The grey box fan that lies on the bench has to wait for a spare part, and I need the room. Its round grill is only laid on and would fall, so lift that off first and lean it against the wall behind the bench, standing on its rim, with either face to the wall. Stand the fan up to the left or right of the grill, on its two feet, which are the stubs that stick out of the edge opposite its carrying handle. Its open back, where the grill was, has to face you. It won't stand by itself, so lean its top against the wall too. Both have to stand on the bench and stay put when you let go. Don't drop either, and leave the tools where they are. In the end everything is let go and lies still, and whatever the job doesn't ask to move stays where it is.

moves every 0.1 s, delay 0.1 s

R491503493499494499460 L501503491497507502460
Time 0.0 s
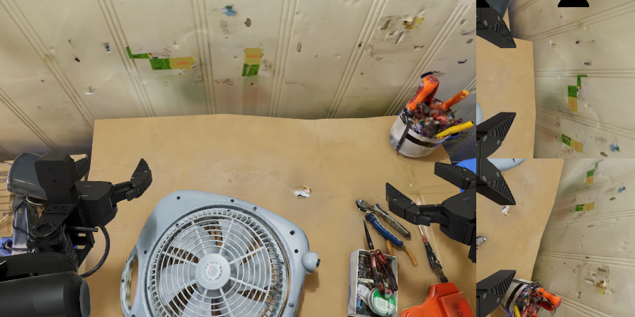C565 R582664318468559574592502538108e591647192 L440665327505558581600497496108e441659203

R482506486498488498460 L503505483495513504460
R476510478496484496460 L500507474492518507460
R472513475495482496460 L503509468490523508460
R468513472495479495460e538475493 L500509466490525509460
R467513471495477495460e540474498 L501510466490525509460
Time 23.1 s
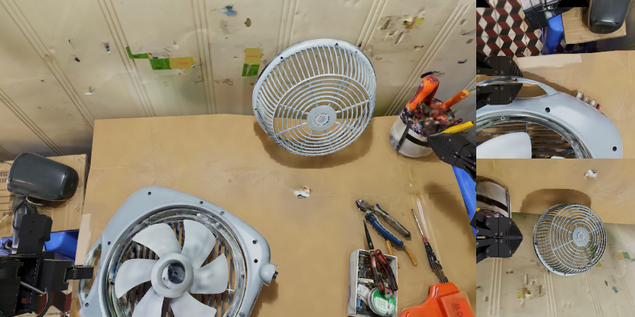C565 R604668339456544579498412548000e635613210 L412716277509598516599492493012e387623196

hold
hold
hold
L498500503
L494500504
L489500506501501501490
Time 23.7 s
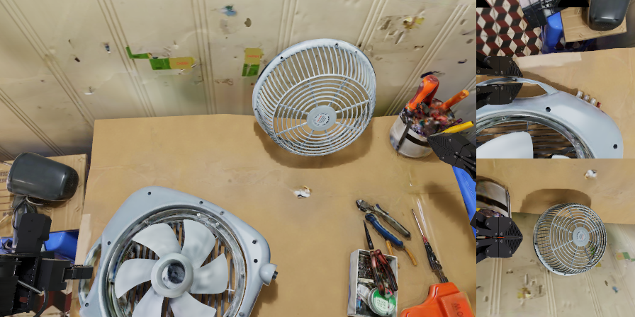C565 R604668339456544579498412548000e635613210 L412716277511598515599490491011e386622197

L484499509
L477499512501501503490e492488510
L470500514501502505490e492487512
L463500517502502506490
L461499519502502506490
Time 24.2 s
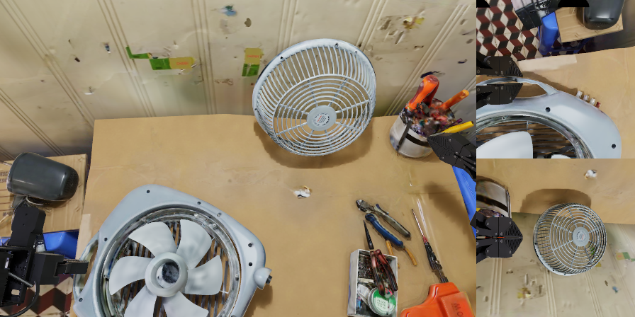C565 R604668339456544579498412548000e635613210 L408716280513598515598489487011e384618200

L461499522501504505490
L460498526501505505490
L500500500500500500490
L500500500500500500490
L504501494499501499489
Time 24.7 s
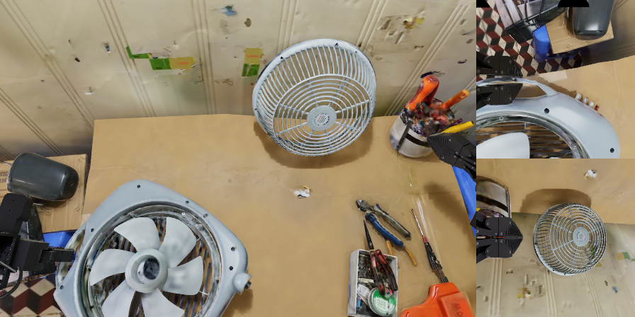C565 R604668339456544579498412548000e635613210 L399716286512598516598491482012e383617206

L504500498499501499489
L504500498499501499489
L504500498
L504500498
L504500498
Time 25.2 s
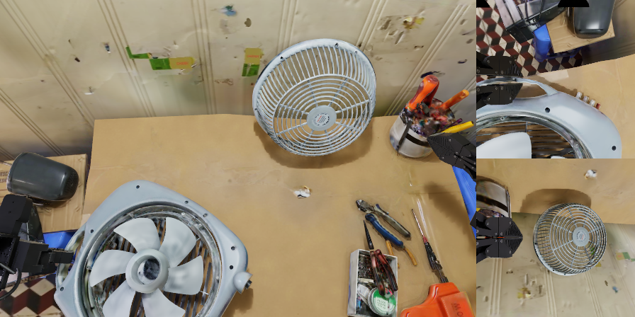C565 R604668339456544579498412548000e635613210 L399716285512598515598491481011e383616206

L504500498
L504500500
L503500503500502499490
L503499507500503499490
L503499509501503500490
L502498512502504500490
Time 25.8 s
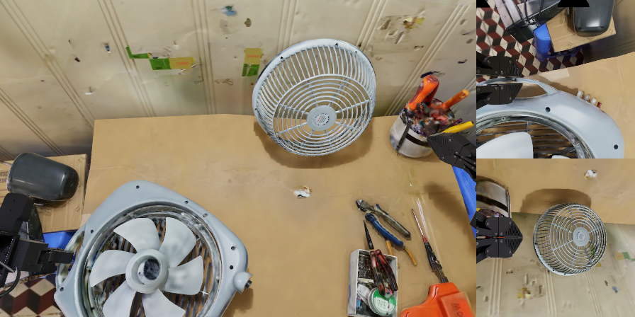C565 R604668339456544579498412548000e635613210 L399716286513598513597490478011e383617207

L502498514502504500490
L501497516501505501490
L501496518501505501490
L500496519502505501490
L500497518502506501490
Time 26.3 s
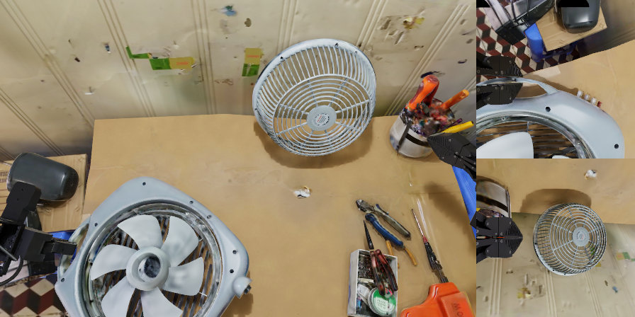C565 R604668339456544579498412548000e635613210 L400716291513598513595491470011e384618212

L499497520502507501490
L498497521501507501490
L498497521501506502490
L497496522502506502490
L497497522502506502490
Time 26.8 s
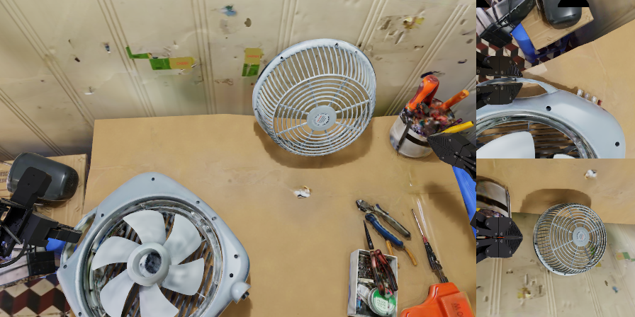C565 R604668339456544579498412548000e635613210 L402716299515598511591491459011e386619219

L497497522502506502490
L497497522502506502490
L497497522502506502490
L497497522502506502490
L498496522502507502490
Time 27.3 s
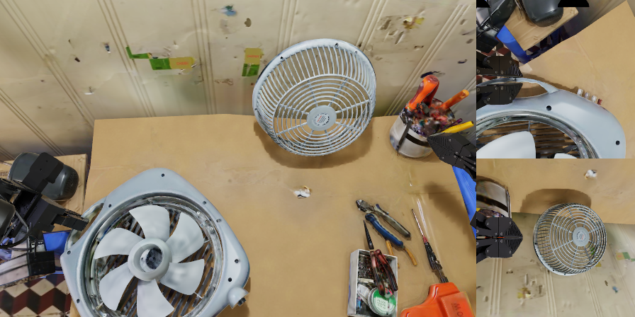C565 R604668339456544579498412548000e635613210 L405716306516598510585491449011e389620227

L498496521502506502490
L498496520502506502490
L498497520502506502490
L499497520502505502490
L499497518502505502490
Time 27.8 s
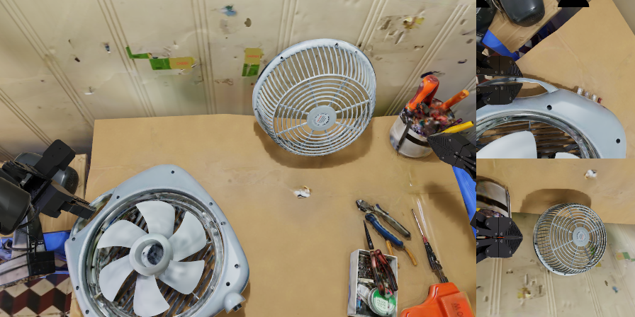C565 R604668339456544579498412548000e635613210 L408716314518598508579491439012e392620234

L500496518502505502490
L501496517502505502490
L501496516502505502490
L498497512502503501490
L495497507
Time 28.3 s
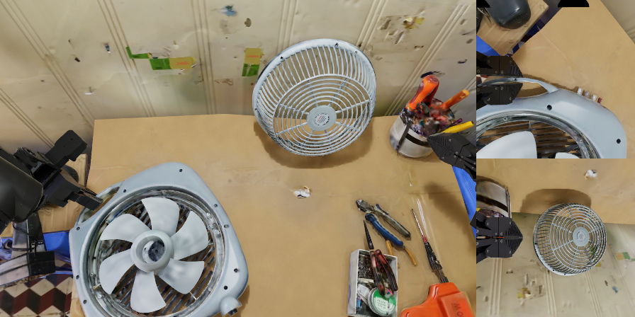C565 R604668339456544579498412548000e635613210 L411716319518598507573491433012e395621239

L494497505
L494497505
L494497505
L494497505
L494497505
L495497504
L495497504
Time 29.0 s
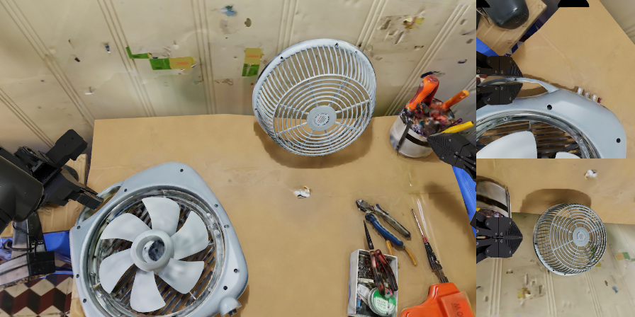C565 R604668339456544579498412548000e635613209 L412716319518598507573491432012e395621240

L494497504
L494497504
L495497504
L495497504
L494497504
L494497504
L495497504
R487502492494500500500 L495497504
R474504484488500501500 L495497504
R456503476484500502500 L495497503
R449505472480501502500 L495497503
R442504468478500503500 L496498502
R442503468478500503500 L496498502
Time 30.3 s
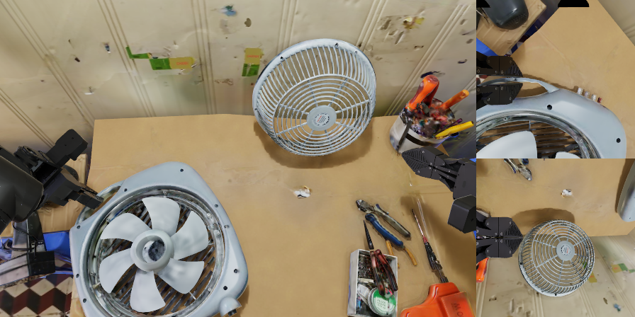C565 R588672330457563565501429570000e635612206 L412716320518598507573492432012e395621239

R441504468478499503500 L496498502
R441503468478499503500 L496498502
R441503469477499502500 L496498501
R441503469478499502500 L497498501
R442504471480499502500 L497499501
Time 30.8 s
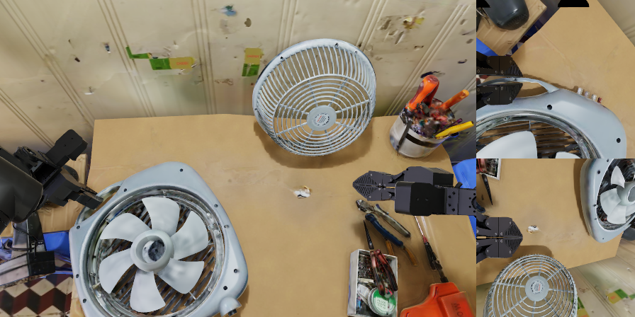C565 R560676313454582534507465593000e636612218 L412716319518598508573492432012e395621239

R444507472480499502500 L498499501
R446514476484499501500 L498499500
R444519479487499502500
R444527479491498503500 L499499500
R451535483494499501500
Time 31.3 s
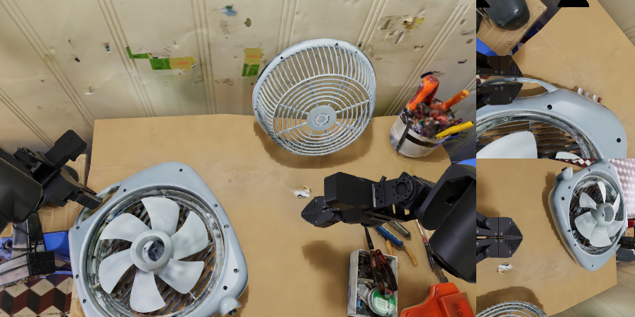C565 R533684300451587508508495600000e628621240 L411715319517598508573493432012e395621239

R458541484496500500500 L500500500
R461542486 L500500499
R469539488
R472536488 L501499499
R477529491
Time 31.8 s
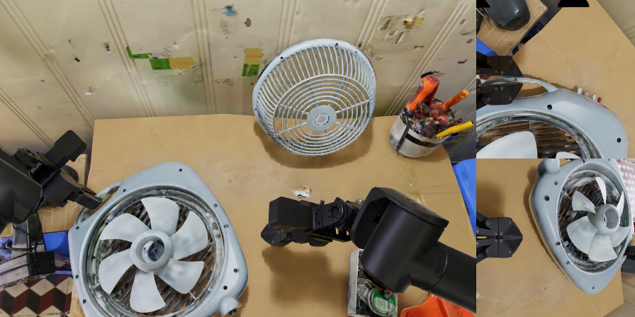C565 R514703294451587504508499600000e613636243 L411715319517598508573493432012e394620238

R479524491 L502500499
R483516492 L502500498
R486511493 L502500498
R491505494 L502501500
R494502494500499501500 L502501502499502500490
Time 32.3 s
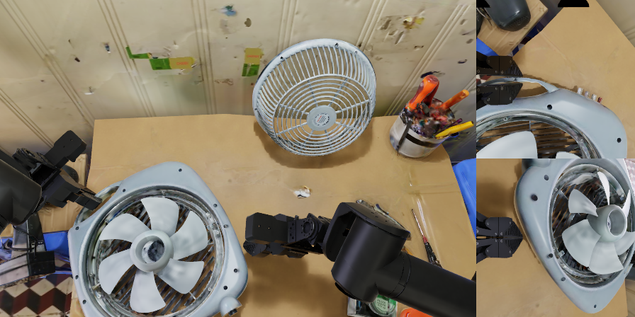C565 R506712290450587504507500600000e606642242 L411715319517598509573494432012e394620238

R493500493 L502501505499504500490
R491500489500498501500 L502500507500504500490
R487500486500497502500 L502501507500504500490
R485500482499497503500 L503500508500505500490
R482500477499496503500 L505500510500507499490
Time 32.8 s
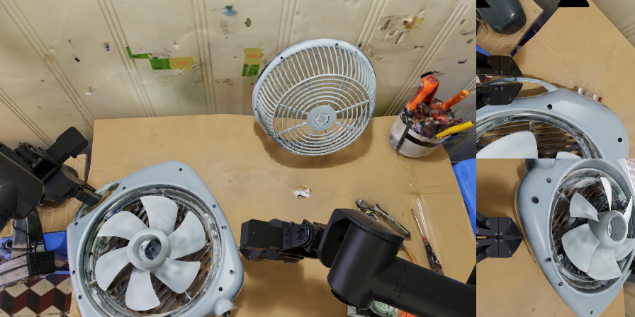C565 R503713288450586505506498600000e605643241 L410715322516598508570494428012e396620241

R481499474499496503500 L507500511499509499490
R478499471498495504500 L509501511499509499490
R478499471498495505500 L511501511499509499490
R478498472499495505500 L512502508499509498490
R478498471499495504500 L514501507499510498490
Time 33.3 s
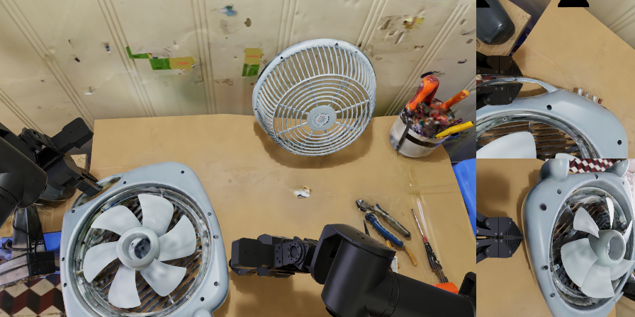C565 R497713279447585502501498600000e604645239 L410715328516598506559496420012e400620247

R477498472498495504500 L515502505498510498490
R476497473498495504500 L516502504498510498490
R500500500500500500500 L500500500500500500490
R500500500 L500500500500500500490
R502501505 L504501499
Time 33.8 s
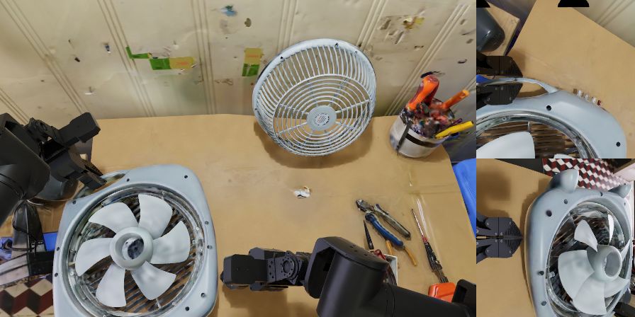C565 R493713273445584500498499600000e602646237 L412715332516598505551496414012e403619251

R502501504 L507500501
R503501503 L505500500
R502501501 L505500500
L505500500
L505499500
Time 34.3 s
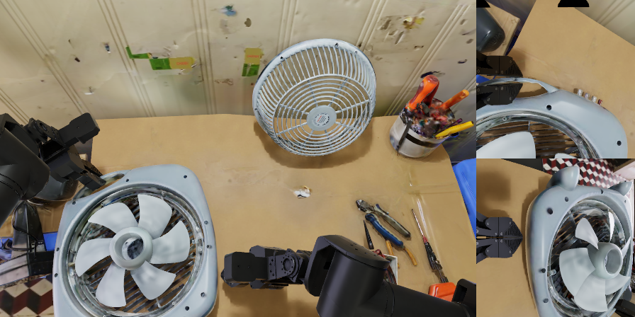C565 R493713274445583500499499600000e602646237 L412715332517598505550496414012e403619251

L504499499
L504500499
L503500499
L503500499
R500500508500499502500 L503500499
R499499515499498503500 L502501499
R498498511 L502501499
R493496502 L502501499500501499490
R488494491500499501500 L503501500499503499490
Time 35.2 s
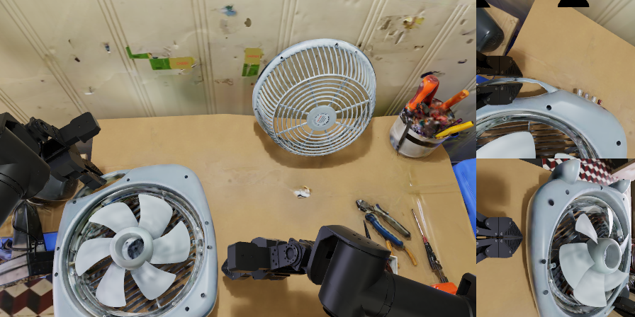C565 R493713277443582498497500600000e603645239 L412714332517598505550496413012e404619252

R486493488500498502500 L504501500499504500490
R484493485500497503500 L504502501499504500490
R480492481500497504500 L504502500500505500490
R479492478500497504500 L505502500499505500490
R479492477499497504500 L507501499499506500490
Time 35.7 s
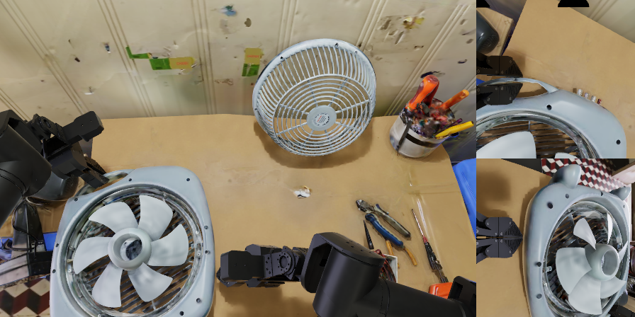C565 R490713273443582498495499600000e601646238 L414714333518598504544496410012e405619253

R480492478499496504500 L508502499499506499490
R480492479500496505500 L508502498499506499490
R479492479500497505500 L508502498499506499490
R479492478500497504500 L509502497499506499490
R500500500500500500500 L500500500500500500490
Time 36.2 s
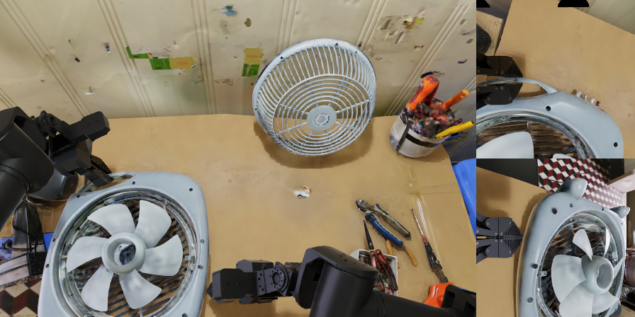C565 R485713265442581495492500600000e600648236 L417714334519598502535495406011e407619255

R500500500500500500500 L500500500500500500490
R503500507
L502500501
hold
hold
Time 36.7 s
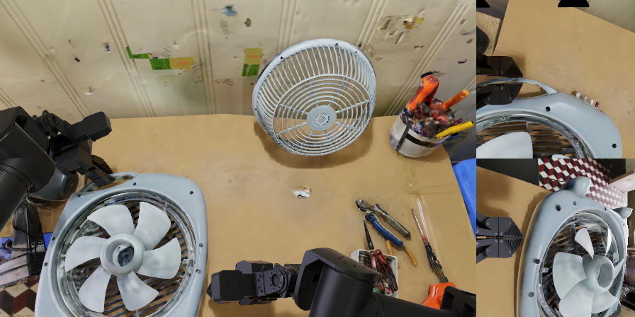C565 R485713265441581496492499600000e600647236 L418714334519598502534495406011e407619255

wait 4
R510491503 L503500501
R521481507 L505500502500502500490
R534471514 L508500503
R541465517 L508500503500503500490
R545462522 L510500503500504500490
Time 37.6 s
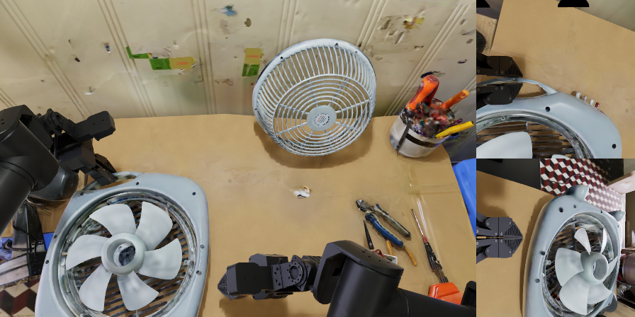C565 R494703268441581495491500600000e607643236 L420714335519598501532495405011e409619256

R546461524 L512500504500504500490
R546460526 L514501504500504501490
R546460526 L515501504500505501490
R549466528 L518501505499506500490
R552471530 L519501505499506500490
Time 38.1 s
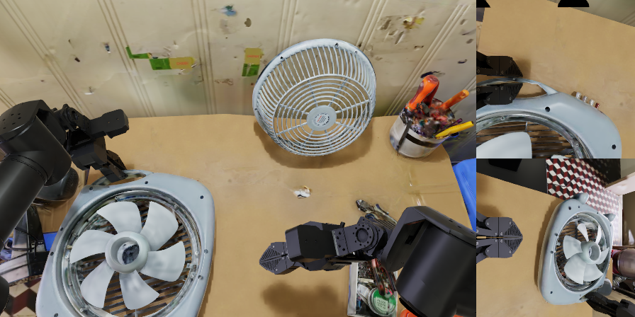C565 R516684278441580495491500600000e624628236 L427714337518598500524495403012e413619259

R556480532 L521502504499507500490
R559487534 L523502504500507500490
R558494532 L524501503500508501490
R555497530 L524501502500508501490
R548498526 L525501501499508500490
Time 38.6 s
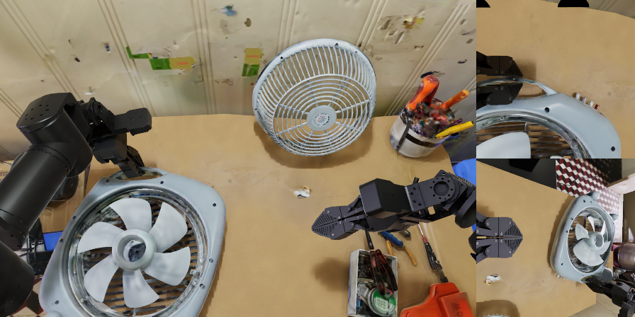C565 R542675292441580495490499600000e636611230 L438714339518598498511496401012e420619264

R543498524 L525502500499508500490
R535498520 L525502499499508500490
R530498517 L525502498499509500490
R516499510 L524501497499508500490
R506500504 L524501496499508500490
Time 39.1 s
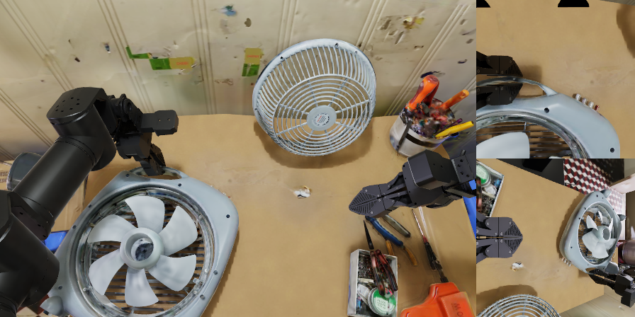C565 R559673302441581496491499600000e638608227 L451714340517598495496495400012e428619268

L524502495500508500490
L526502495500509500490
L525502494499509500490
L525502493499509500490
L523502492499508501490
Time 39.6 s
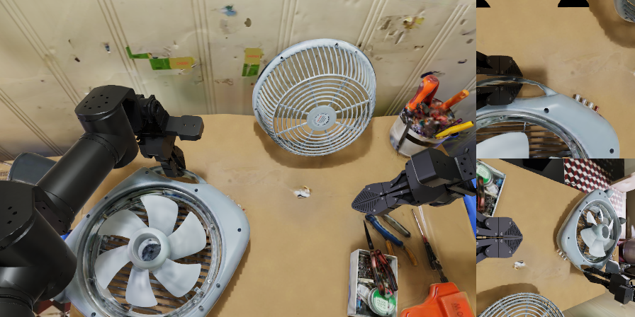C565 R560673302441581496492499600000e638608227 L464714338516598492480496402012e434619269

L523502492499508501490
L525502490499509500490
L524502490499508500490
L522502490500508500490
L525502488500509500490
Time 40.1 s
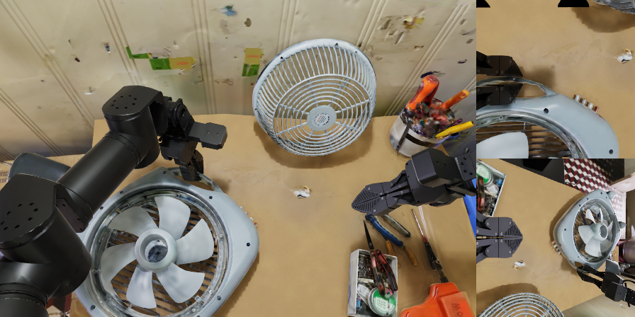C565 R560673302441581496492499600000e638608227 L476714335514598490466495406013e439619270

L524502487499509500490
L525502486499509500490
L523502486499508500490
L522503486499508500490
L522503485499508500490
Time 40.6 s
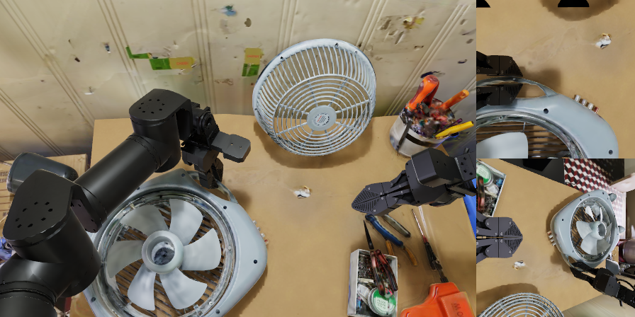C565 R560673302441581496492499600000e638608227 L487714330512598488452495412013e442620271

L521502485499508500490
L520502485499508499490
L519502485500507500490
L517503485500506500490
L517503485499507500490
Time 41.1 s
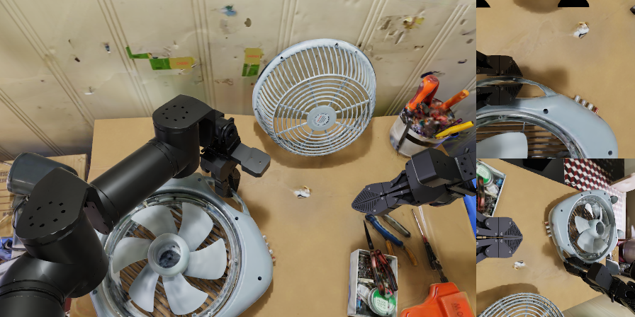C565 R560673302441581496492499600000e638608227 L497714324511599486441495419013e445621271

L515503486499506500490
L514503486499506500490
L512502487499505500490
L512503486500505500490
L512503486500505500490
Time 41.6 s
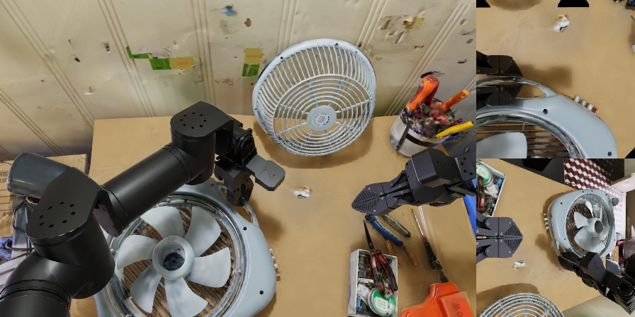C565 R560673302441581496492499600000e638608227 L504714318509598485433495426013e447621270

L511503487499505499490
L509503488499504500490
L508503489499504500490
L508502489499503500490
L507502490499503500490
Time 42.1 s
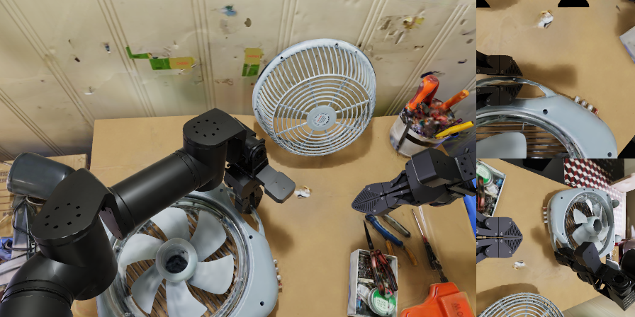C565 R560673302441581496492499600000e638608227 L508715313508598484427495432013e448622270

L504502493
L502502495
L500502497
L500502497
L500502497
L500502497
L500502498
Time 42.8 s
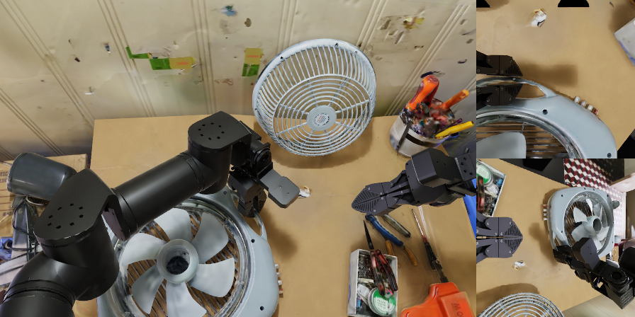C565 R560673302441581496492499600000e638608227 L510715312508598484425495434014e448622270

L499502499
L499501499
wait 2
L499501499
L499501499
L499501499
L499501499
hold
L498501500500502500514
L498502501500505500500
L497502502500505501500
L495503503500504501495
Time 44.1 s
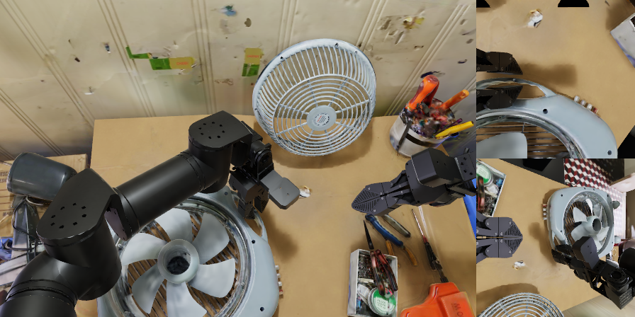C565 R560673302441581496492499600000e638608227 L511715311508598483423496437022e449622270

L494503502500502501476
L494503503501501501477
L497501502501501501487
L497501502501500501489
L497501502501500501489
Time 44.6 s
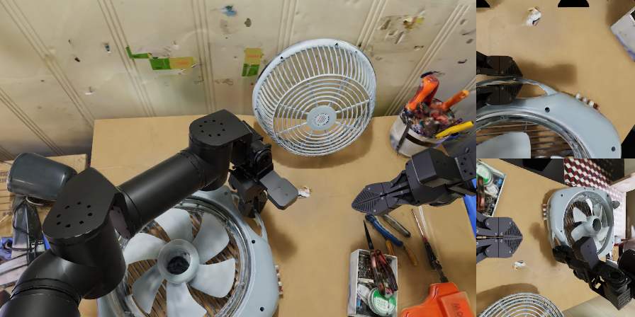C565 R560673302441581496492499600000e638608227 L510715311507598483421495439012e451622270

L497501502501500501489
L497501502
L498501502
L498501501
L498501501
L498501501
L498501501
L498501501
L498501501
L498501501
L498501501
L498501501
L498501501
L498501501
L497494501501500499490
L497486500502500497490
L497475498504500494490
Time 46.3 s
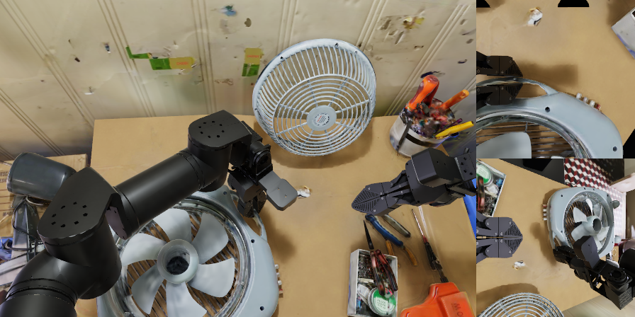C565 R560673302441581496492499600000e638608227 L509715312508599485421497439012e447621270

L500468494505501492490
L498459490507502489490
L496453488508502487490
L492448486510501486490
L491446484510501486490
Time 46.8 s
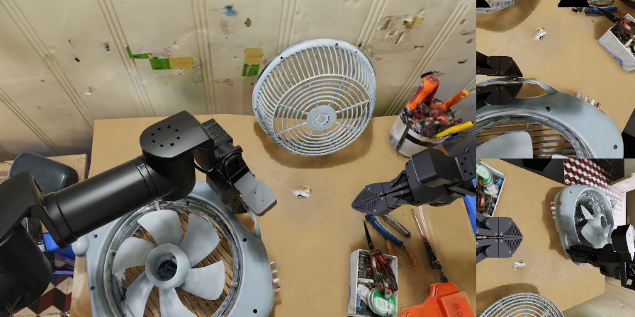C565 R560673302441581496492499600000e638608227 L504698310523597497423517439011e423618265

L489443481510502485490
L488442480510502485490
L484443478510502486490
L482444476510502487490e457487455
L479446474510502487490e459484449
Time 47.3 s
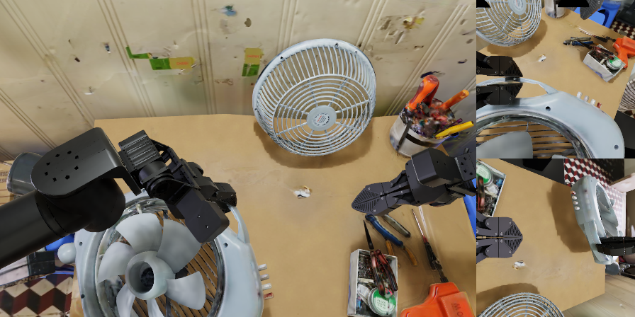C565 R560673302441581496492499600000e638608227 L495672303545588514430545445012e397611248

L477448473510502486490
L474451472510502487490
L471453471510501487490
L469457469510501488490
L468459468510501488490
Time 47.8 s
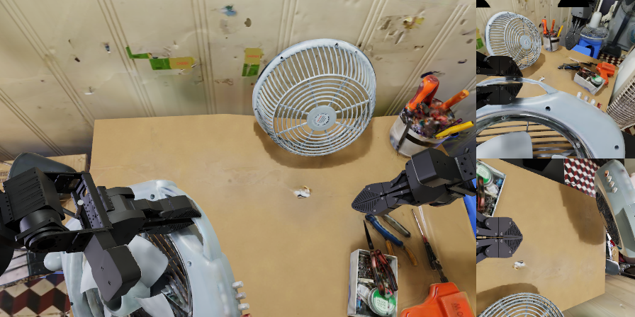C565 R560673302441581496492499600000e638608227 L480648291564571528443569455012e379596218

L466462467509501488490
L465464468509501488490
L463467468509501488490
L462469468509500488490
L461473469509499488490e517473459
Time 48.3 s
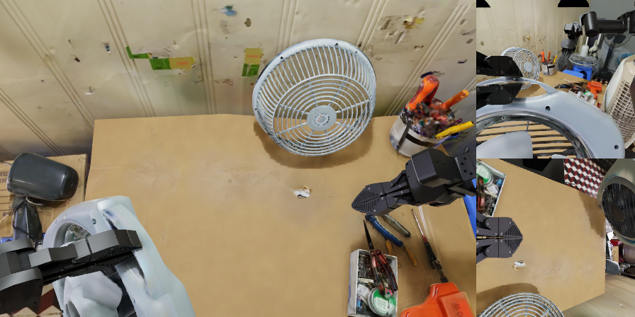C565 R560673302441581496492499600000e638608227 L461630275578550538459586469011e379575187

L462476470509499488490e516483467
L465480473507500489490
L468482475507500490490
L471485477507500491490
L473487479506500491490
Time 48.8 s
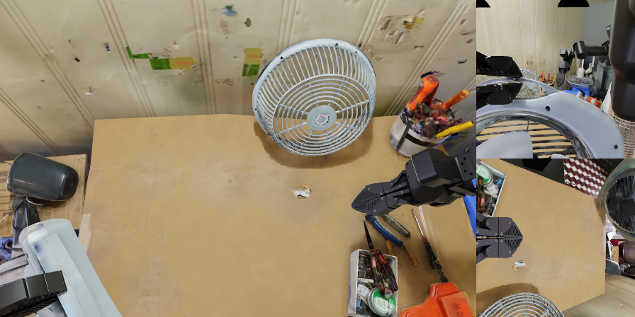C565 R560673302441581496492499600000e638608227 L442621260585530543476595482011e386570171

L478489483505500492490
L481491484505500493490
L487490488504499494490
L492488493504499495490e504497494
L498483497504498495490e506487494
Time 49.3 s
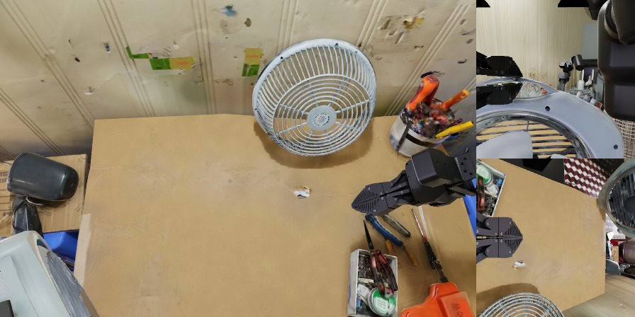C565 R560673302441581496492499600000e638608227 L430619252587518547486598489011e388576165

L503478501503496495490
L507472506504494494490
L510466510507492492490
L512466518508490492490
L512470524508488492491
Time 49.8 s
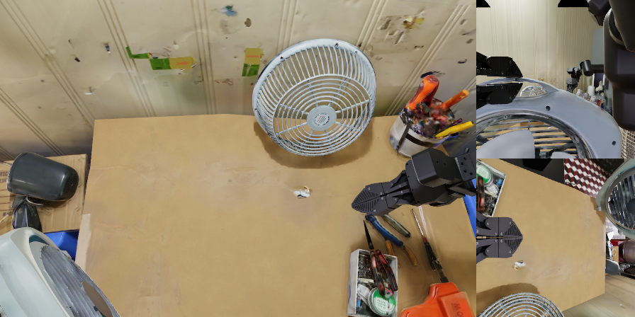C565 R560673302441581496492499600000e638608227 L430613254581513557490599492010e393570160

L511476535506487493491
L511479543505486493491e503487502
L511482552505486494491e496489509
L511485556504487495491
L512487557504488496491
